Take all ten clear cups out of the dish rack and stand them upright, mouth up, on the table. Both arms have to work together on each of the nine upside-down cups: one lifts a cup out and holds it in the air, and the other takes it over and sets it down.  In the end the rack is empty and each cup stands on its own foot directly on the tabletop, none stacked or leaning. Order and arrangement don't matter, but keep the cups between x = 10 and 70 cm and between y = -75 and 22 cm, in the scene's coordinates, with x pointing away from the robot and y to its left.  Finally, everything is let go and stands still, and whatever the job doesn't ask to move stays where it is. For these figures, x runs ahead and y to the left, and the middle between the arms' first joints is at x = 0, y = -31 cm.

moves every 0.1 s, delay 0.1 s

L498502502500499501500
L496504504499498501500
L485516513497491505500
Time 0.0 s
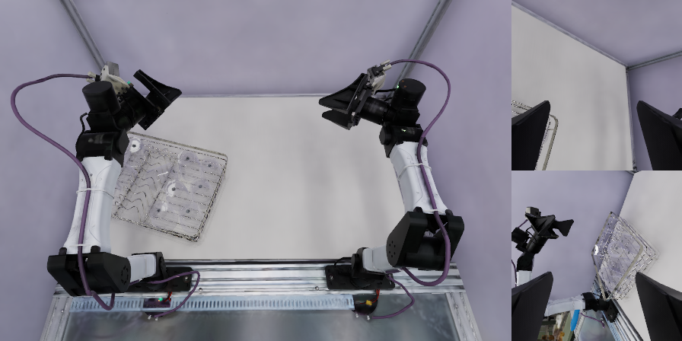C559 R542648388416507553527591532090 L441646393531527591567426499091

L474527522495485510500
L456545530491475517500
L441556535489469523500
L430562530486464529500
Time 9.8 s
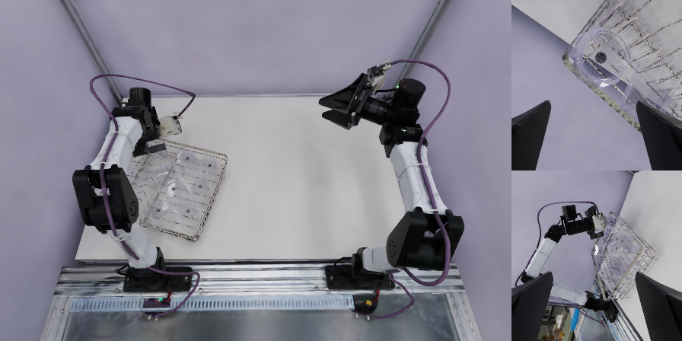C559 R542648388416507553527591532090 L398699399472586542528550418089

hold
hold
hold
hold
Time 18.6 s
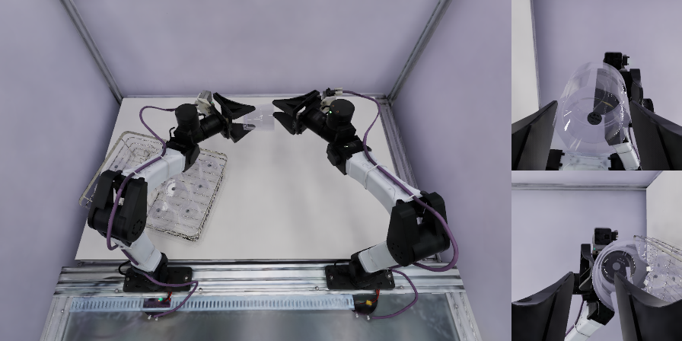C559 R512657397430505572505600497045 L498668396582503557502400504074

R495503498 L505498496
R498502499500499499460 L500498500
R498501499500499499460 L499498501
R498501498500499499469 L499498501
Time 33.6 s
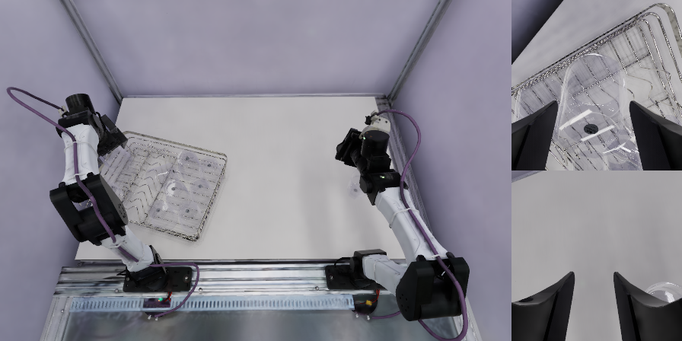C559 R568691386497545589595529488043 L382695384468585542571492570074

L513435493523500505490
L519450515525501496490
L524458536530503489490
R497498502500500501500 L541462560535508480490
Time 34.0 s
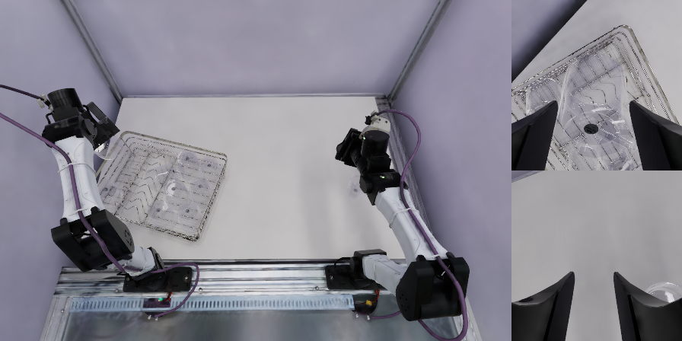C559 R568691386497545589595529488043 L385676382463571559572482567074

R494497504501500503500 L555461576538513473490
R484491509503499510500 L574464580537519467490
R474483514505497517500 L586470580534523463490
R461472521507496525500 L595474568528527461490
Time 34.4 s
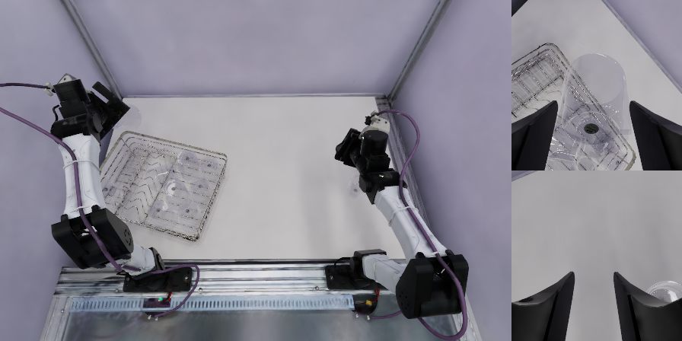C559 R567693387496547588593534486043 L402666404489553584570444544074

R451462525509494531500 L601473555525530460490
R444455526510493535500 L604471538521534460490
R443453523510492538500 L604469525518536461490
R443452520508491538500 L603470508514539462490
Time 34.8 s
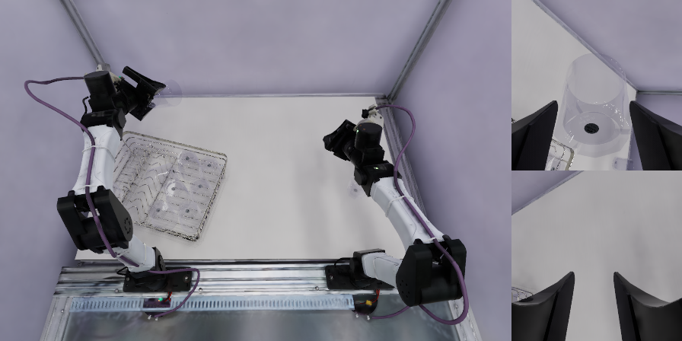C559 R554686393479540589580559492043 L431662418530534589553416514074

R443450517506490539500 L602472495510541464490
R443448514505489538500 L598478479506543467490
R443447511503488538500 L593481468503545470490
R444449507502487537500 L585490458499545474490
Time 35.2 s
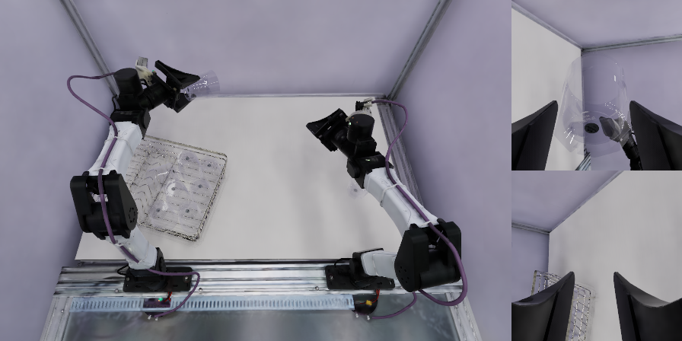C559 R540679397463531588559581496043 L457658418564515575528404495074

R446449504500486537500 L578498453496544479490
R449451500499485535500 L568512454492538485490
R451451498498484534500 L561523458490533490490
R458455496498486529500 L547527467490524494490
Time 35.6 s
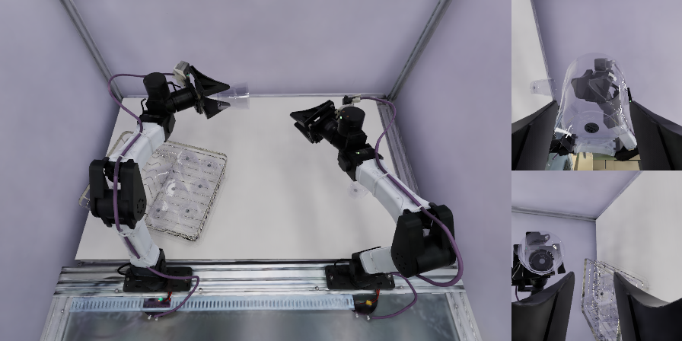C559 R525669399444519581527596497043 L484660407591502541505400494074

R465459494498487525500 L536529476490517497490
R476467494500491517500 L521521485493510498490
R484472495502493512500 L511514491495506498490
R490478496504496507500 L505508494497503499490
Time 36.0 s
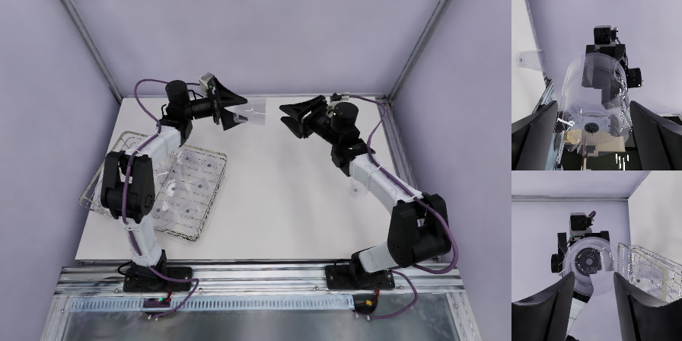C559 R517663399435511575509599493043 L493666402596502528502400500074

R492482497504497505500 L503507495497502499490
R493484497504498503500 L503507495497502499490
R493485497504498502500 L503507495497502499490
R494487498504498501500 L503507495497502499490
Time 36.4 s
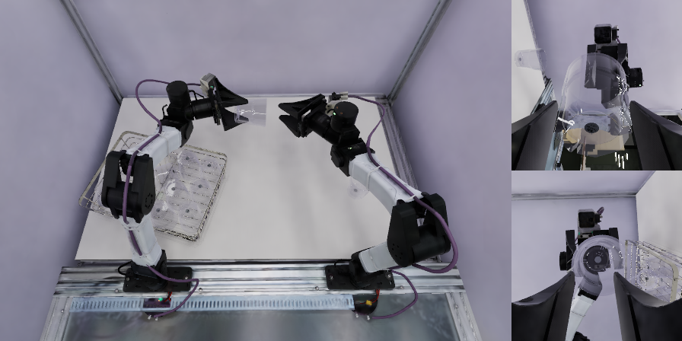C559 R516661398433509574506600494043 L493665402596502528502400500074

R497490499504499501500 L503508495497502499490
R500495500 L503507495497502500490
L502504497
R500502500 L501501499
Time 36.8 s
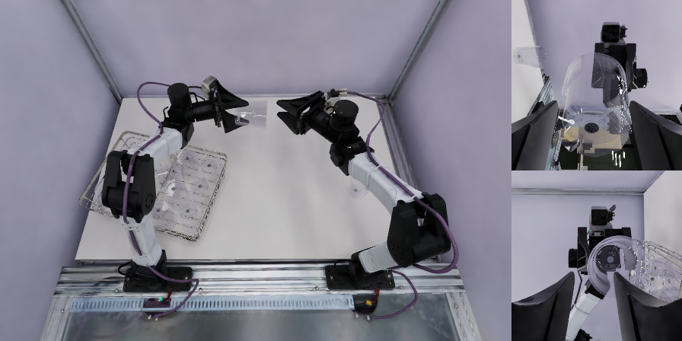C559 R515658398432505574505600498043 L493667401596502527501400502074

R500503500
R500503500
R500503500
R500503500
R500503500
R500503500
R501503500
R501503500
R499503499 L502500499
R497503498499499499500 L504500497500501500490
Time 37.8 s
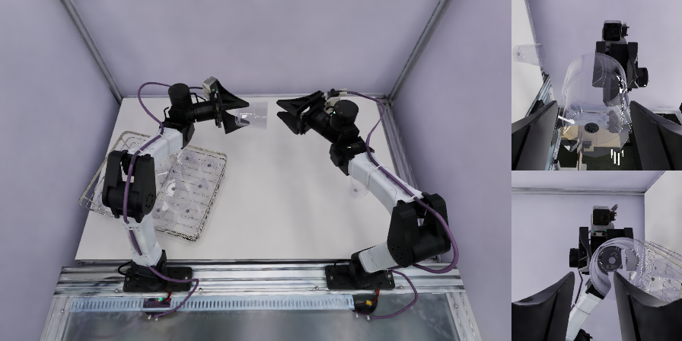C559 R515658398432505573505600498043 L493667400596502526502400503074

R491504494499497499500 L513499491500504500490
R486504491499496499500 L522499485500506500490
R485504490499495499500 L526499482500507500490
R485504491499496499500 L525499482501507499490
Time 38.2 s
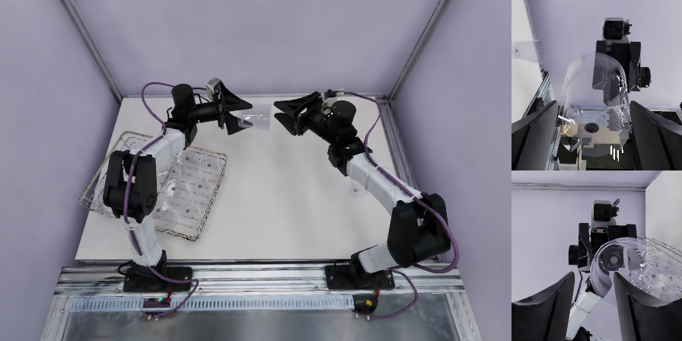C559 R512658396430505571505600498043 L497667398597502523502400503074

R492504495499497499500 L515499489501504499490
R496504497 L506499495
R499504500499500499460
R500504500499500499460
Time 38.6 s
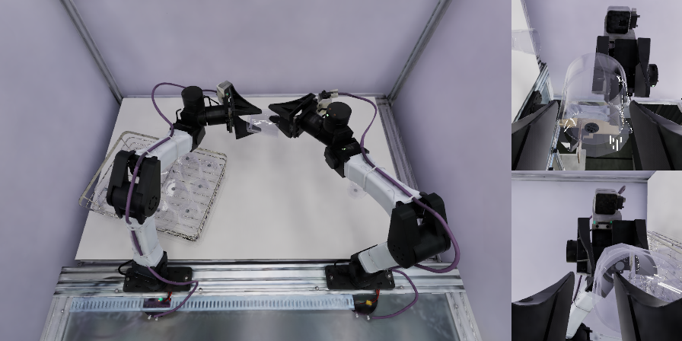C559 R509658394428505569505600498031 L503668394598502518502400503074

R500504500499500499470
R500501500499500500493
R500501500499500501493
R500501500499500501493
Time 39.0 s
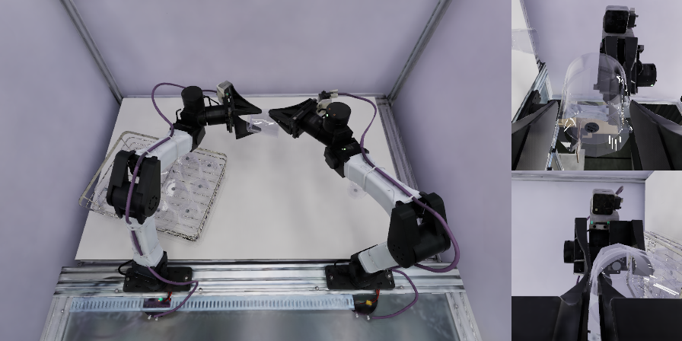C559 R509659394428506569506600498008 L502667394598502517501400504074

hold
hold
hold
hold
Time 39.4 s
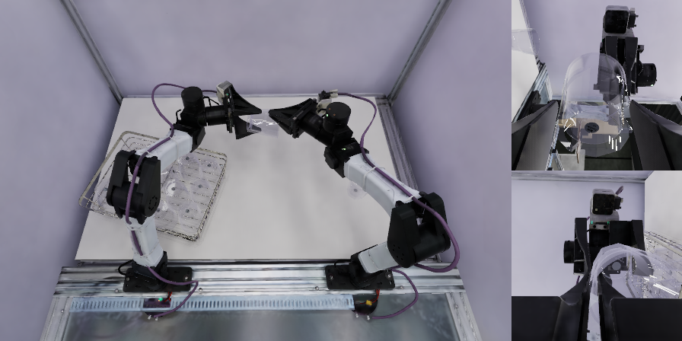C559 R509659394428506569506600498008 L502668394598502518501400504074

L499499501501500500517
L499499501501500500517
R508500505499502501493 L491499507501497500516
R515500509500504500493 L482500514500495501500
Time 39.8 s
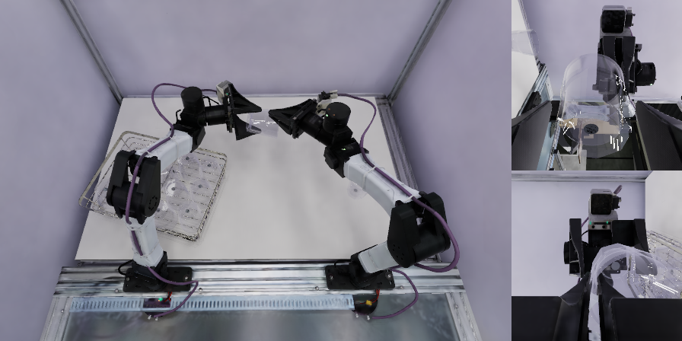C559 R509660394428507569505600496008 L502667394598501518500400501089

R526499516502507499493 L470501522499492501500
R534499521502510498493 L460502528498489501500
R536507524503511492493 L461501526499488501500
R534515524504511486493 L468500521500488502500
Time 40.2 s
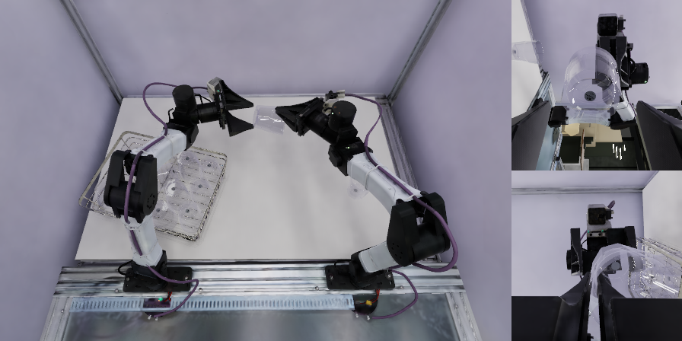C559 R517660399434507575504600495008 L493667401596500527500400500089

R536531526504512475493 L469497516504483504500
R542542530504514465493 L465494516507477507500
R552550531504515455494 L449491517511468511500
R560551530503514449494 L435487522515461515500
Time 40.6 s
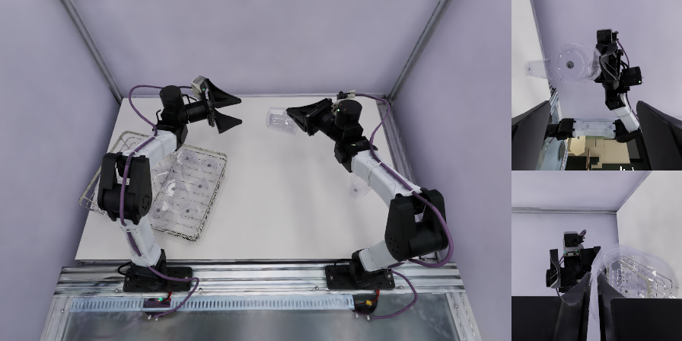C559 R525670405443519580522597493008 L486667404592502539504400496089

R567550524501510445494 L424493520515457520500
R572550518499507442494 L419502518513455523500
R576550508495502441494 L414513510509455527500
R578549501491499440494 L410520504505455529500
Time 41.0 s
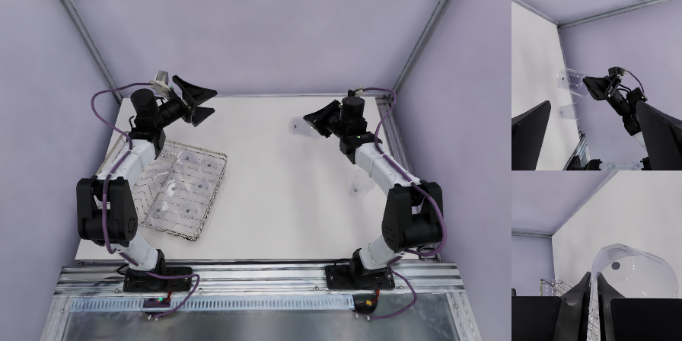C559 R545689413469544584566574485008 L462662408565505576528406482089

R580546492486495441494 L406524495502455532500
R581542486483492442494 L403526487499455533500
R575542481479489448494 L402531476495456535500
R569543478477487453494 L401534468492457535500
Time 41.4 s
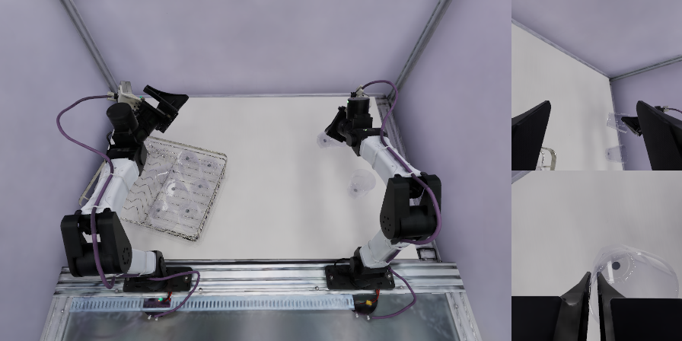C559 R565705410493566575593532481008 L435665405525512596559420494089

R552540480478488464494 L401538456487458536500
R539535483480489473494 L403540447484458536500
R526520489486492482494 L407542436479459535500
R518508495492494487494 L411542428476459534500
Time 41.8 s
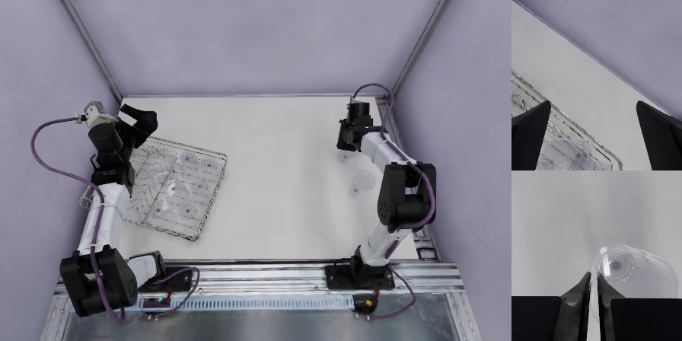C559 R576720405505580559599504486008 L408672391480519596579444527089

R514496499497496491494 L419543422472461532500
R513491501499497492494 L426544418470463529500
R512491501499498493494 L441548430468470522500
R511491501499498494494 L453551443468475515500
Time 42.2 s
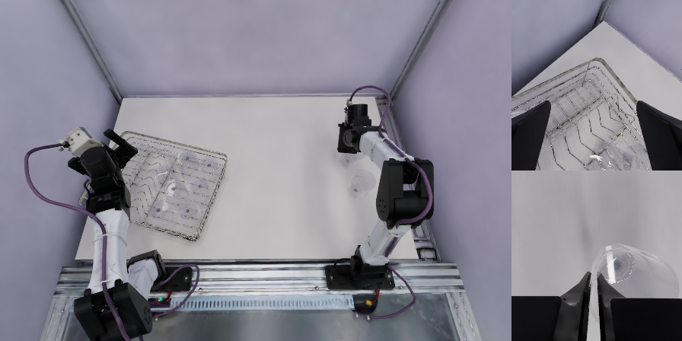C559 R576721404506582558599501488008 L387680370443524578575476562089

R511491501499499494494 L468552465470484507500
R511491501499499494494 L479553479473490501500
R510492501500499495494 L486547488478493497500
R507496500499499497494 L491539491483495496500
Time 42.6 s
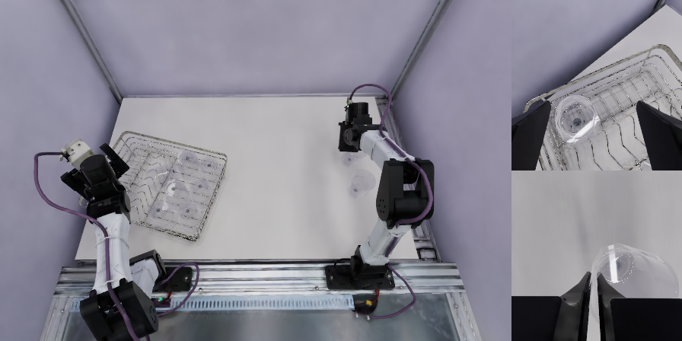C559 R578719405509581558599497489008 L379692364433536564568496573089

R504500498 L495526491488496497500
L496515490493497498500
L496511490494497499500
L497512491494497499500
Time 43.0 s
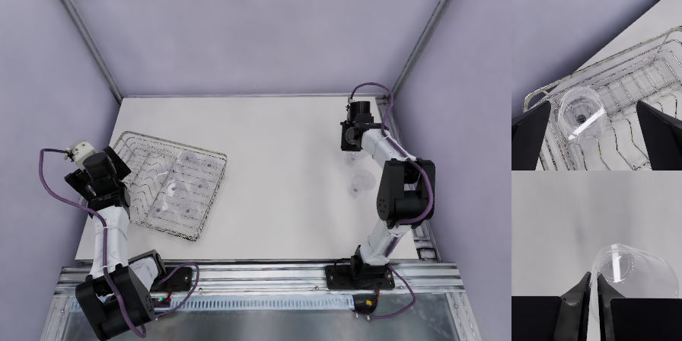C559 R580719404510582557599495490008 L379696363433541562567499574089

L498512491494497498500
L498511491495497498500
L498510492495498498500
L498508494496498499500
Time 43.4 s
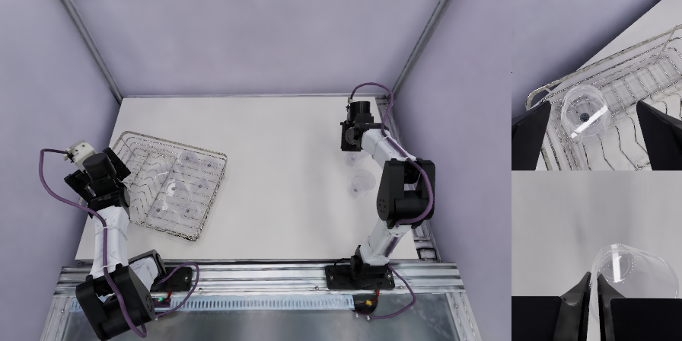C559 R580719404510582557599495490008 L379697362432542560566500575089

L499506497
L500503499
hold
hold
